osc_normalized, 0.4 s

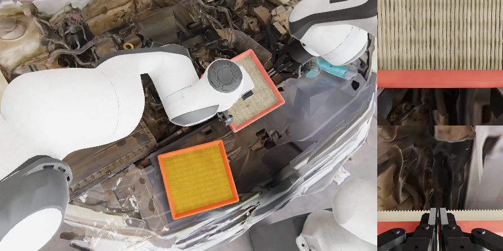R 499 -352 127, 9 42 -90, -91 -33 -25, 1. L 425 -145 114, 29 -9 -95, -91 -33 -24, 85. Camera 39 16 896, 39 -8 -92, -20 -98 0

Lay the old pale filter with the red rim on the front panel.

[-0.182, -0.230, -0.043, 0.010, -0.042, 0.006, 1.00, -0.181, -0.229, -0.042, 0.008, -0.032, 0.003, -1.00]
